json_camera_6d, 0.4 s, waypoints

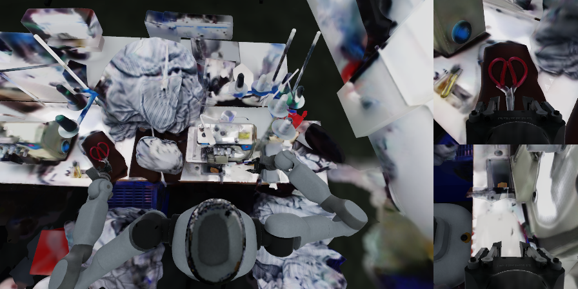R 179 138 1327, -52 19 83, 13 -94 30, 32. L -650 117 1273, -40 -31 86, 83 -53 19, 42. Camera 1348, 1 -33 -94
{"right": {"position": [0.179, 0.138, 1.327], "rotation": [-0.843, -0.265, -0.469, 0.130, -0.945, 0.301], "gripper": 0.032}, "left": {"position": [-0.650, 0.117, 1.273], "rotation": [-0.395, -0.792, -0.465, 0.827, -0.527, 0.195], "gripper": 0.042}}

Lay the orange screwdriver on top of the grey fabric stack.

{"right": {"position": [0.253, 0.111, 1.342], "rotation": [-0.873, -0.249, -0.419, 0.110, -0.938, 0.330], "gripper": 0.031}, "left": {"position": [-0.650, 0.117, 1.273], "rotation": [-0.395, -0.793, -0.465, 0.828, -0.527, 0.194], "gripper": 0.042}}
